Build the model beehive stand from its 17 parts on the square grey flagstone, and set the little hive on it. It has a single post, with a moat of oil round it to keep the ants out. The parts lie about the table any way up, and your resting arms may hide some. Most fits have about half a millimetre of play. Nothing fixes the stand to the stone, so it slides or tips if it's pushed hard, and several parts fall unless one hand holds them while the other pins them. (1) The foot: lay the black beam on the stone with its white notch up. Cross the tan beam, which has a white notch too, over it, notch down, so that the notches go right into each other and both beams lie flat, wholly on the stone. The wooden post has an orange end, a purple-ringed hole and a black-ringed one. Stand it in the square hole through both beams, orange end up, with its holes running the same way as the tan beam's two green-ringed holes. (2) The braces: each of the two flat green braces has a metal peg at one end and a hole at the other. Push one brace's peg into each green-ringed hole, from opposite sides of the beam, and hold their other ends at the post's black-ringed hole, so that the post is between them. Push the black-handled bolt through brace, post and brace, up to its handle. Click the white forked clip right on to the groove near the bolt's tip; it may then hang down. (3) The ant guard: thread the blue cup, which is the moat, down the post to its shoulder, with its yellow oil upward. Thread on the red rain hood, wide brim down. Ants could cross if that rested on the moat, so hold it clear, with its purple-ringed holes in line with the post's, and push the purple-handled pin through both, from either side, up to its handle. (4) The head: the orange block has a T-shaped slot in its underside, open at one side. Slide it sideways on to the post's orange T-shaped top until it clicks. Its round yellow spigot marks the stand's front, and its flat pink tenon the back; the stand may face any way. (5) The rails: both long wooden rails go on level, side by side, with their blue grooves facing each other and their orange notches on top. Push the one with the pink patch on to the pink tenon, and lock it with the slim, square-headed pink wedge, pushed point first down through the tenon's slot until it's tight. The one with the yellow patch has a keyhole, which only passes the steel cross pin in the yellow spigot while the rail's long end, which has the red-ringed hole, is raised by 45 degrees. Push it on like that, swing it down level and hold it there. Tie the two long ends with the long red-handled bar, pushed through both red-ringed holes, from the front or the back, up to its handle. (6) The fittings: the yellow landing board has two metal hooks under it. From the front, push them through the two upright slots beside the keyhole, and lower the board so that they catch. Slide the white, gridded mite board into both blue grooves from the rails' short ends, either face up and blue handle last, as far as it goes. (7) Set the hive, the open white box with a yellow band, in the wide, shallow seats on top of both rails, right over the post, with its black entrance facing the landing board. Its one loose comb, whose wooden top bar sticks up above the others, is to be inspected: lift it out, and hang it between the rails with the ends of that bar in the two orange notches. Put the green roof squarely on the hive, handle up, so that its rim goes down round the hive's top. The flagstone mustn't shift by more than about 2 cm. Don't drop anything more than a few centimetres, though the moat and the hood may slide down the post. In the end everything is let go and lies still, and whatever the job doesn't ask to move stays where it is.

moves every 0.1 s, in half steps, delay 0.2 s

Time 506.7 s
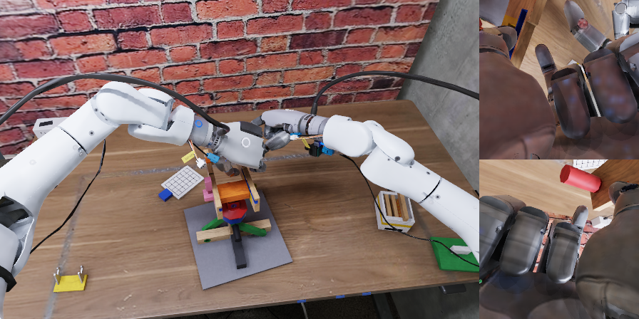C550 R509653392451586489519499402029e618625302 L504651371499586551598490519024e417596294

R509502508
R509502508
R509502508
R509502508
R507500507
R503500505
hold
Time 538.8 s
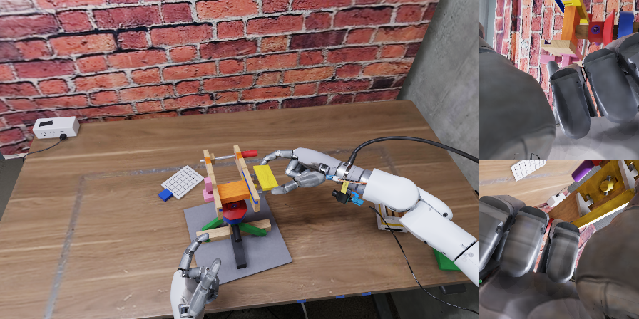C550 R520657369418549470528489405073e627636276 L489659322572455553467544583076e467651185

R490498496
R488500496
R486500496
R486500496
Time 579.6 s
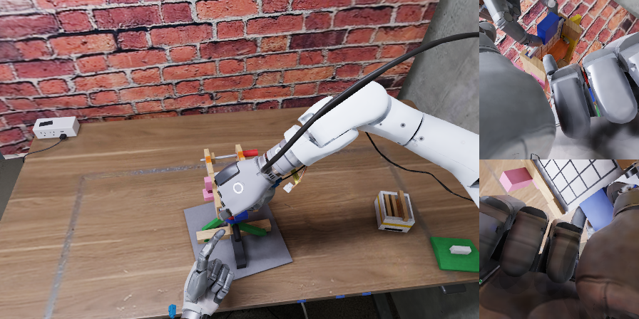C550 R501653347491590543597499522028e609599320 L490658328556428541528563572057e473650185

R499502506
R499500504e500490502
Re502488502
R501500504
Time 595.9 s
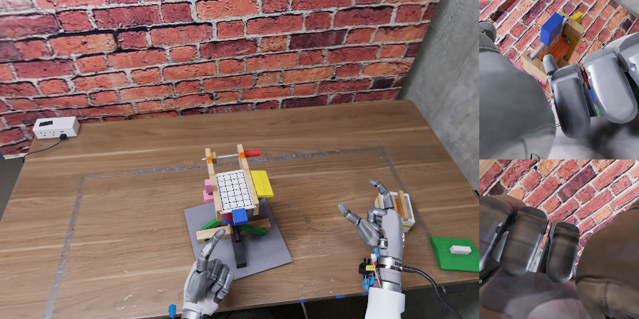C550 R575670365445515582419512443091e595657220 L490658328556428541528563572058e473650185

R547530497475530504500
R547530499475530502500
R547530499475530502500
R548530502476530500500
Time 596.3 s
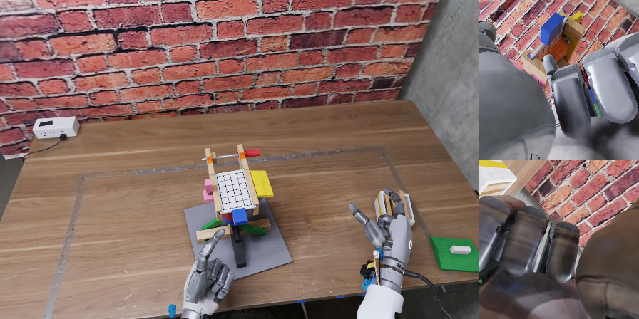C550 R585677365463530588408501461091e586657216 L490658328556428541528563572058e473650185

R548530502474530500500
R548530502474530500500
R528514502486518500500e488510524 Le502500500
R528518502486516498500
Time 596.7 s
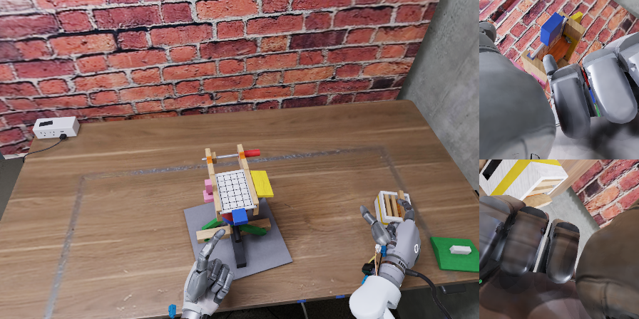C550 R595684365482547587402496481091e578659218 L490658328556428541528563572058e473650185

R542530501479522495500
R530520501486516498500
R526518502488514500500
R533528497484516497500
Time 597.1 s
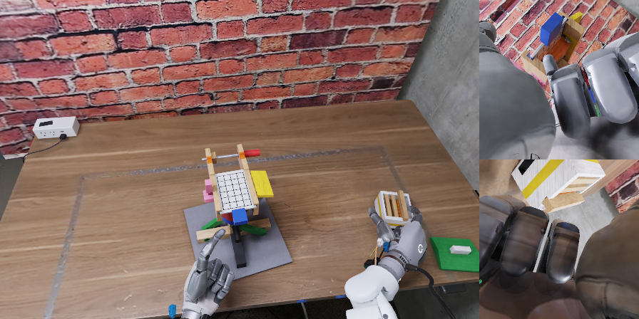C550 R601689365494557582400496495091e574661224 L490659328556428541528564572058e473650185

R533526499486514498500
R524520500488512498500
R523518498490510496500
R516514499492508497500
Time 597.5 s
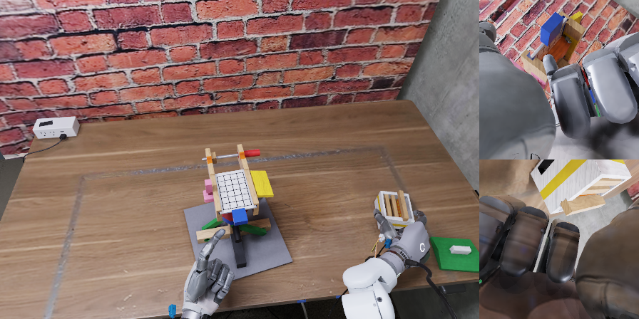C550 R607693365501564577400497504091e571663230 L490658328556428541528563572058e474650185

R517514497494506499500
R514512498494506499500
R515514496494506499500
R513514496494506499500
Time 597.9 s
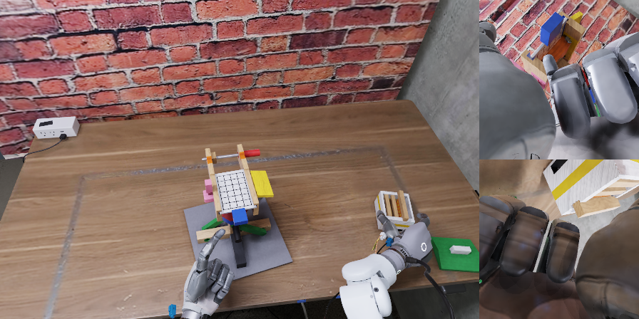C550 R610695365506568573400499509092e570663233 L490658328556428541528563572058e474650185

R513512496494506499500e506502511
R509506497e507502507
hold
hold
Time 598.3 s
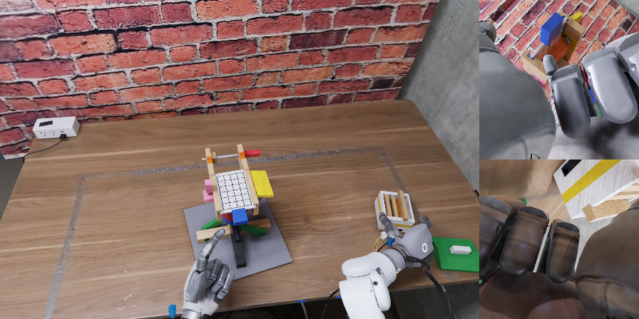C550 R612698365508570571401499512092e570664236 L490658328556428541528563572058e474650185

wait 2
R498512510
R499520518
R498522522
R500514512
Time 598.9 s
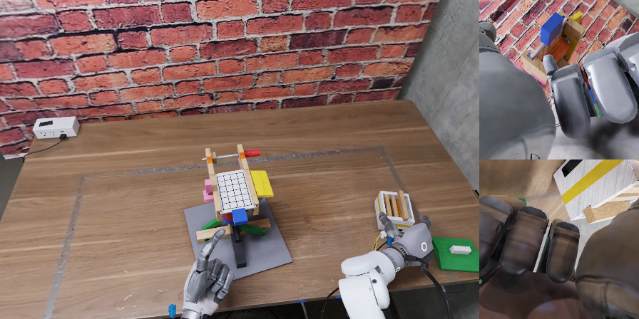C550 R612699366509570571401500512092e570664237 L490658328556428541528563572058e474650185

R500512510
R502512511
R502512511
R501508506
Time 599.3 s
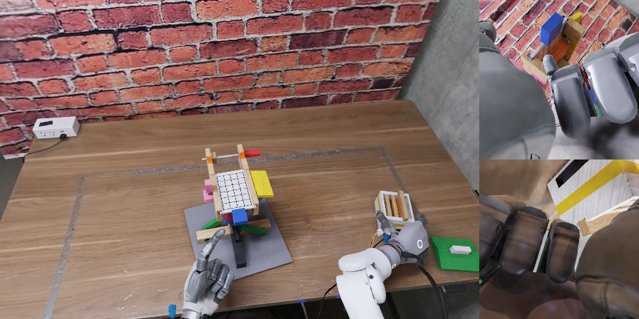C550 R612701369509570570401500512092e570664240 L490658328556428541528563572058e474650185

R501508506500500500495
R501512508500500500495
R503512509
R503506505500502502460
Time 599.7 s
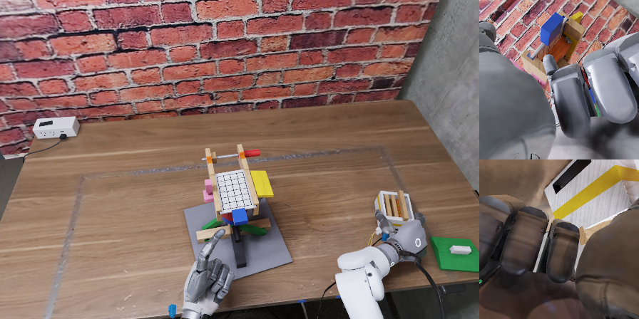C550 R612703370509570570401500512090e570665242 L490658328556428541528563572058e474650185

R502502500500502502460
R502502498500500500460
R500502498500500500460
R500502498500500500460
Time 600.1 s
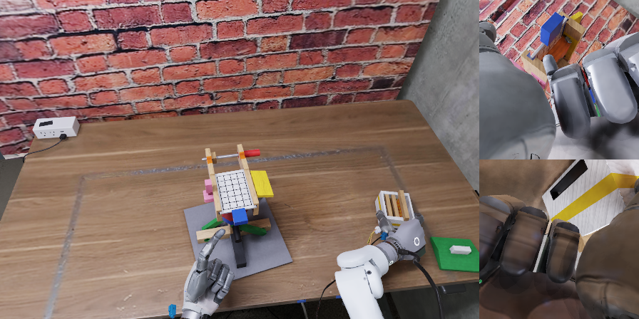C550 R612704371509570570401500513075e570665243 L490658328556428541528563572058e474650185

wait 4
R493458503500492500490
R487414508500486500490
R471394514504474499490
R457404517504462501490
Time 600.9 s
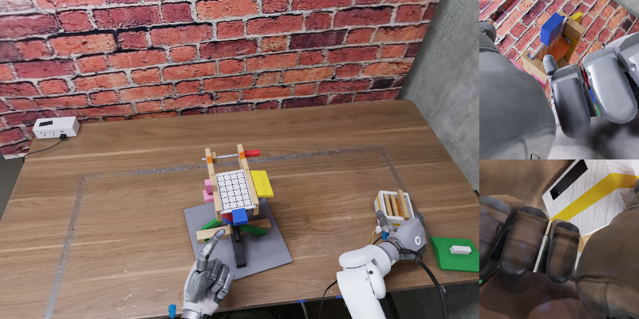C550 R611700371506572570400500509075e573665242 L490658328556428541528563572058e474650185

R448424508500458500490
R446424506502460498490
R439428502502460500490
R439430498502460500490
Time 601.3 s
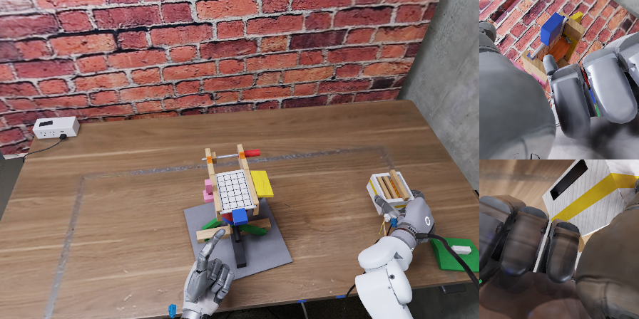C550 R603683374488571570401499484075e588663238 L490658328556428541528563572058e474650185

R438432496502460500490
R438432494502460498490
R434432493502460498490
R432432493502460498490e551472498
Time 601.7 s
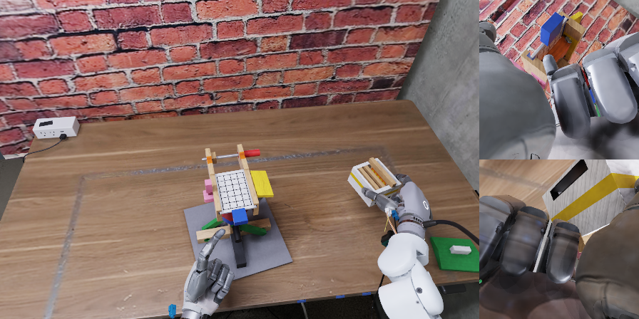C550 R590671374469571563410499457075e604658235 L490658328556428541528563572058e474650185

R429436490502460500490e544474501
R429436488502460500490
R427438488502460498490
R425438488502462498490
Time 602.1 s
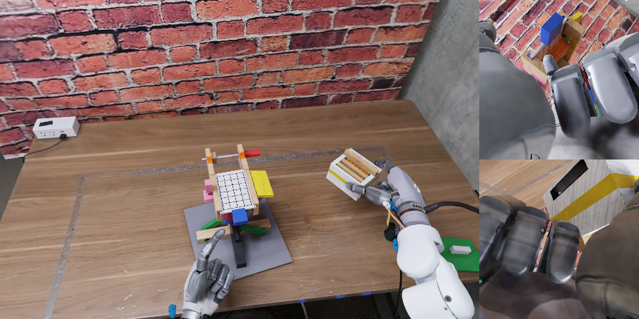C550 R575660372451571551426498433075e614653236 L490658328556428541528563572058e474650185

R429446488502466498490
R435448491504470501490
R442456493504474501490
R440460492504474501490
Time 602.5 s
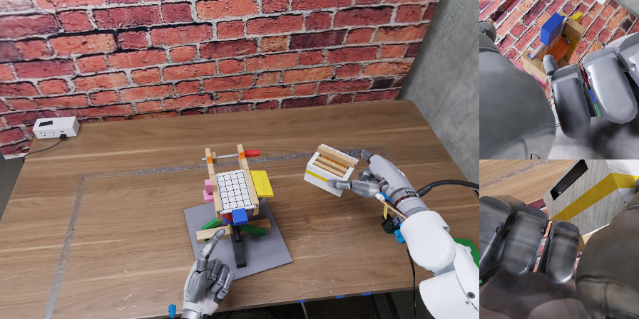C550 R560651369440571537446498416075e621648240 L490658328556428541528563572058e474650185

R437460492502472498490
R437462492502474498490
R438464494504474501490
R432468493502472500490
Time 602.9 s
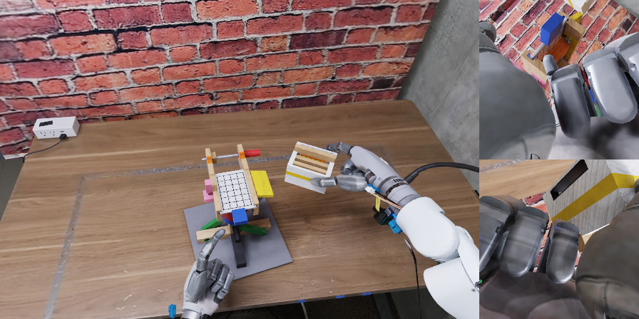C550 R547644367434571525463498407075e624646246 L490658328556428541528563572058e474650185

R432468493502474500490
R460476498502484500490
R456480497502484500490
R444480495500478500490
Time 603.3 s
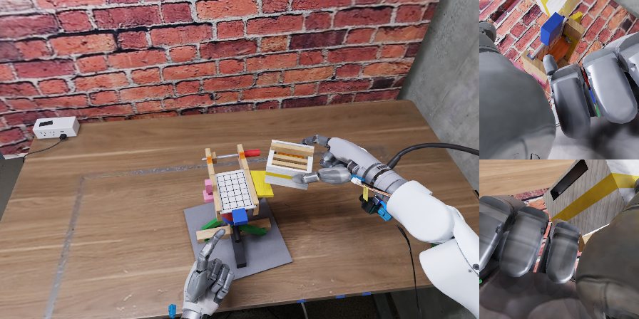C550 R535639365430570513480498402075e625645255 L490658328556428541528563572058e474650185

R427472490502472500490
R456478497502484500490
R454482499502484500490
R442484497500478500490
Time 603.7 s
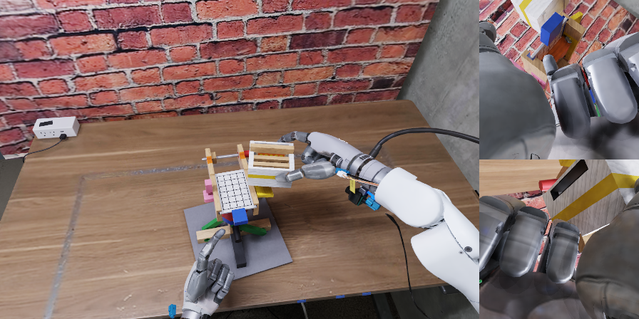C550 R524636363429570503494498400075e624644264 L490658328556428541528563572058e474650185

R436482496502476500490
R455484501502484500490
R464492500500486500490e494488539
R465494500500486500490e494488536
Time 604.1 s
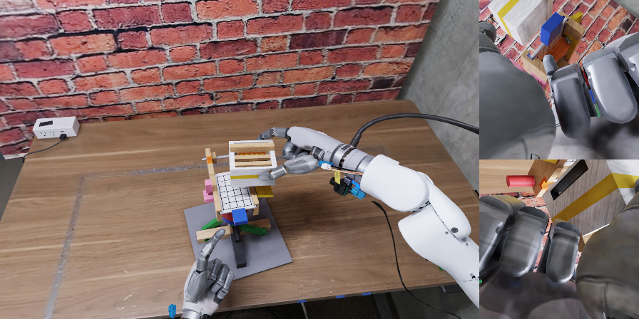C550 R514633362429570494507499400075e622643273 L490658328556428541528563572058e474650185

R469496503502488498490
R473496502502492500490
R480496501500494500490
R488502500
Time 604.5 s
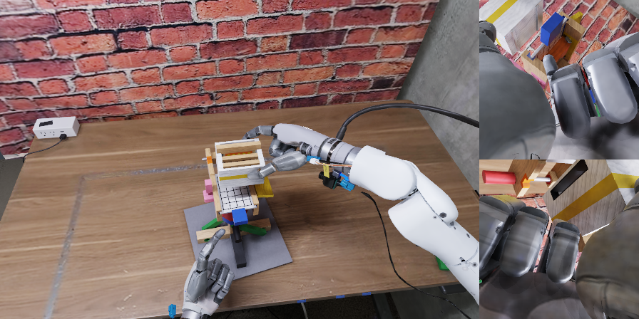C550 R508633362430570488515499401075e621642279 L490658328556428541528563572058e474650185

R492506501
R494512499502498500490
R494512499
R496512501
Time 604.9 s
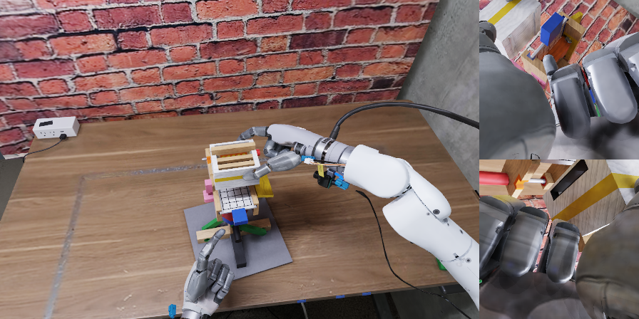C550 R505634362430570487518499402075e620642280 L490658328556428541528563572058e474650185

R498506500
hold
hold
hold
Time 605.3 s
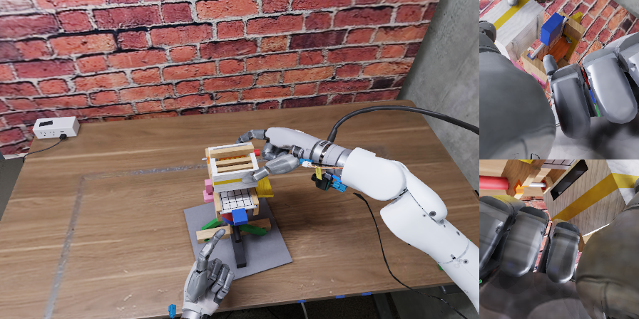C550 R505636362430570486518499402075e620642280 L490658328556428541528563572058e474650185

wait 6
R500500502498498500490
R500502502496496499490
R502508502
R502514502
R500514500
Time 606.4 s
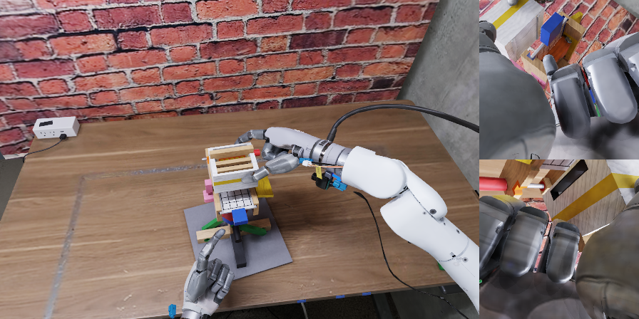C550 R505636362430570485520498402075e620642280 L490658328556428541528563572058e474650185

R500516500
R500518500
R500516500
R500518500
